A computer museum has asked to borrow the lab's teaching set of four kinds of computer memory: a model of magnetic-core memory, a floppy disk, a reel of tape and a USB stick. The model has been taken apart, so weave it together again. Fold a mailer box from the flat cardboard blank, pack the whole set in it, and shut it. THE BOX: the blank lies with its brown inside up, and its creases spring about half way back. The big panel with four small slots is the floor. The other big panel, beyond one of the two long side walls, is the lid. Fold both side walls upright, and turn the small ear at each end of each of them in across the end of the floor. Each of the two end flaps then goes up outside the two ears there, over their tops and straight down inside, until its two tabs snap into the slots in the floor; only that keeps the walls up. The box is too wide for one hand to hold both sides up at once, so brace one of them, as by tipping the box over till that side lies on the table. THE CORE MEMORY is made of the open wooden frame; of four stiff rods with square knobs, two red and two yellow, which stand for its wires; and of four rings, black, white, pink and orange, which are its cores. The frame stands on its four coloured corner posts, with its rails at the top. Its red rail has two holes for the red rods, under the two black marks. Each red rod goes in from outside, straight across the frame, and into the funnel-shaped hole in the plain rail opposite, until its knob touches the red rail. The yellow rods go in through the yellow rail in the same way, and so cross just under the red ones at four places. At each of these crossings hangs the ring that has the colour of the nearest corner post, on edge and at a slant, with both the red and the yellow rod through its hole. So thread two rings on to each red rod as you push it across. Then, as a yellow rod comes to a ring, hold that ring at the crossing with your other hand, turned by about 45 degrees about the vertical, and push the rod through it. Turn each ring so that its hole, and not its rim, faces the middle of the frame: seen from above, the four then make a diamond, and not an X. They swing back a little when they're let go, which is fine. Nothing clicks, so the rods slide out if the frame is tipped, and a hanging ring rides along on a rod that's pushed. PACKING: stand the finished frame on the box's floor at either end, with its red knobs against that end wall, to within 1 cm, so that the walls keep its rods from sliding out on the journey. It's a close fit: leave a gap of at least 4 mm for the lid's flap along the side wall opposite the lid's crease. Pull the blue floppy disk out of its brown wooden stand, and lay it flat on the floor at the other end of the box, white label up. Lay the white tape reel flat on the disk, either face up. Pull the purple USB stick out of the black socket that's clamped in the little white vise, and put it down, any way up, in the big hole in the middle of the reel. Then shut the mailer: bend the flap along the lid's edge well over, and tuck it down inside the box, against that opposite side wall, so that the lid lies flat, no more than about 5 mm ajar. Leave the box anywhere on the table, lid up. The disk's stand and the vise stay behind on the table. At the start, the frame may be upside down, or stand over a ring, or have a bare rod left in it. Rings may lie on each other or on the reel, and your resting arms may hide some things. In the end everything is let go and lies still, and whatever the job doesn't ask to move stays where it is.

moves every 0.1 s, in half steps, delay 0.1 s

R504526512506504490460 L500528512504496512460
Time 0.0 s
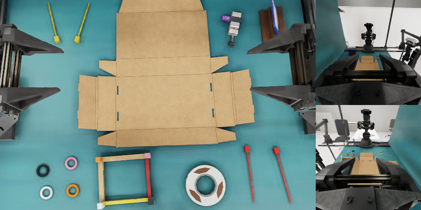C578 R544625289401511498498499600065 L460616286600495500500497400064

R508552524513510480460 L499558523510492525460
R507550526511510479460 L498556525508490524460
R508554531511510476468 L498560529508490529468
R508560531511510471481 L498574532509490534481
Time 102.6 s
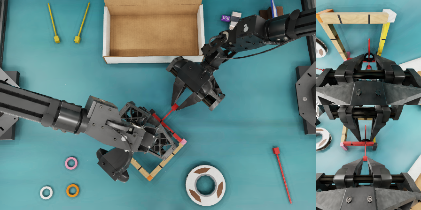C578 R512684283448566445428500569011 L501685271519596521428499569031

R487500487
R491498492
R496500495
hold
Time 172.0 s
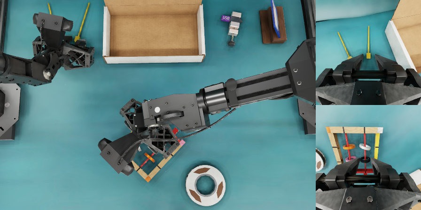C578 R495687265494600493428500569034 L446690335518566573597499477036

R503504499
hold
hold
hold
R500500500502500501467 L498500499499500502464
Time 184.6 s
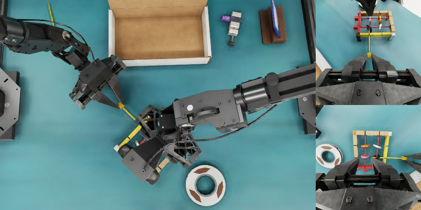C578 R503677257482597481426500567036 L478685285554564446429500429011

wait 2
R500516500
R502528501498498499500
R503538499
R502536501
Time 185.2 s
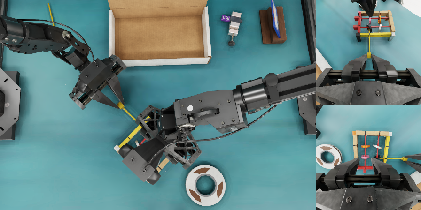C578 R503679257482596480426500567036 L478685285554564446429500429011

R501532503
R502528504
R502530504
R501528503
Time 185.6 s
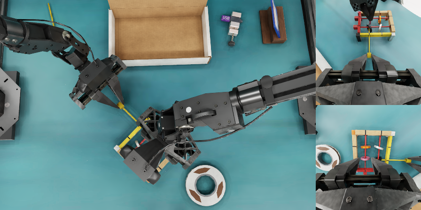C578 R503682257482596480426500567036 L478685285554564446429500429011

R502530504
R502526504
R502522504
R502516504
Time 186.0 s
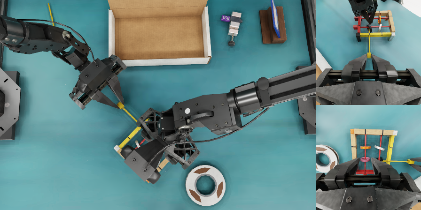C578 R503685257482596480426500567036 L478685285554564446429500429011

R501512503
R501512503
R501512503
R501508503
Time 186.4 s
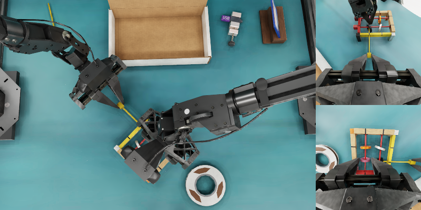C578 R503686257482596480426500567036 L478685285554564446429500429011

R501504503
R502504501
hold
hold
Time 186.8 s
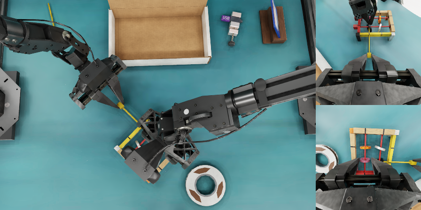C578 R503687257483596480425501567035 L478685285554564446429500429011

hold
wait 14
R500500500500502500465
R499498502499502502465
R501500503500502500470
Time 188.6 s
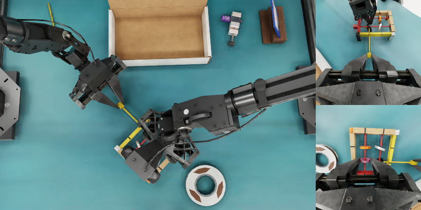C578 R503687257483596480425501567031 L478685285554564446429500429011

R500500500500500500470
R500500500499500502470
R500496500500502500490
R500492500500504500490
R500490500
R500488500502506501490
R501486503501510503490
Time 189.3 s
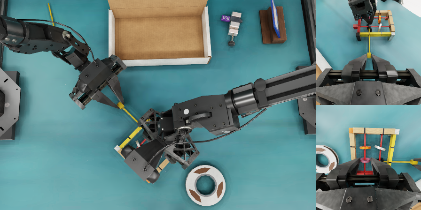C578 R503687257483597480427501568031 L478685285554564446429500429011

R502488504501512503490
R502488501498516503490
R501488503499520502490
R497488501501530503490
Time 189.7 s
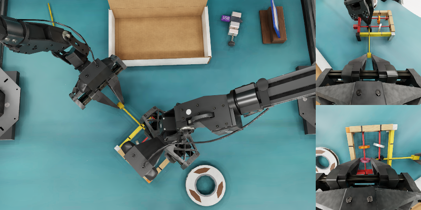C578 R504687258482597481432501573031 L478685285554564446429500429011

R498488499501536503490
R498488499500538504490
R497490501500540504490
R498488499501540503490
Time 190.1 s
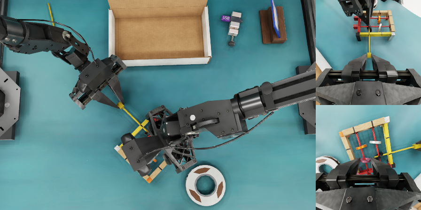C578 R504687258479597487453502588031 L478685285554564446429500429011

R497488498501538503490
R497488498501538503490
R496488500500538504490
R497488498500538504490
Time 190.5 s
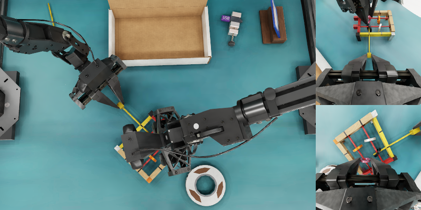C578 R504687259476597493478502597031 L478685285554564446429500429011

R496490500501538503490
R496490500502524504490
R496488500502510504490
R497488498
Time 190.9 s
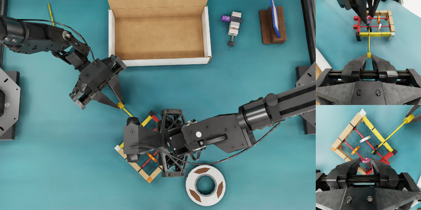C578 R504687259475597499497501600031 L478685285554564446429500429011

R496490500
R494488498
R494488498
R495488497
R495490497
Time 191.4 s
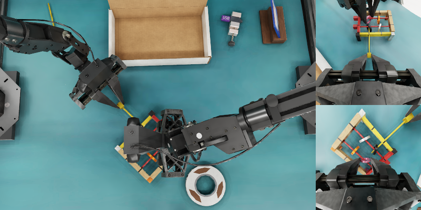C578 R504687259475597499498500600031 L478685285554564446429500429011

R495490497
R495492497
R495492497
R495494497
R497496498
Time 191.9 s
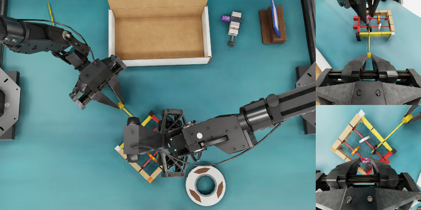C578 R504686259475597499498500600031 L478685285554564446429500429011

R498496499
hold
hold
hold
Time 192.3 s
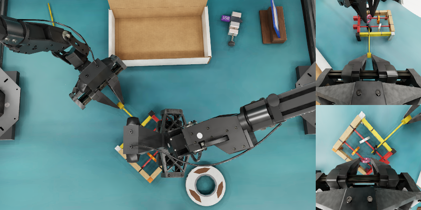C578 R503686259474597499498500600031 L478685285554564446429500429011

hold
R501502498500498500490
R501500498500496500490 L501500498500498500490
R502498497500494500490
L499498497502498501490
L500498496
L499500494502496501490
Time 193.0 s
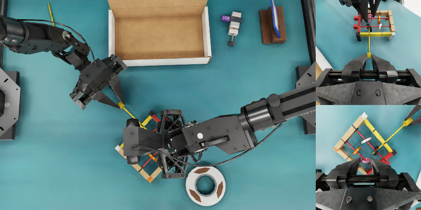C578 R503685258474596499496500600031 L478685285555564447430500429011

L503500492
L505500489
L509500486
L510500488
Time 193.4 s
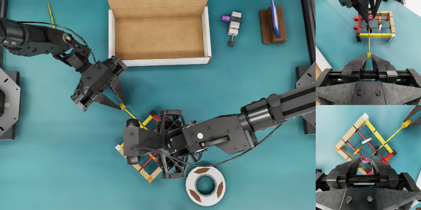C578 R503685258474596498495500600031 L479685284555565448431501428011

L510500488
L513500487
L516500486
L515500488
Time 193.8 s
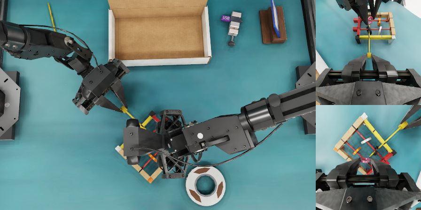C578 R503685258474596498495500600031 L480685282555565448431501428011

L515500488
L515500488
L517500487
L516500489
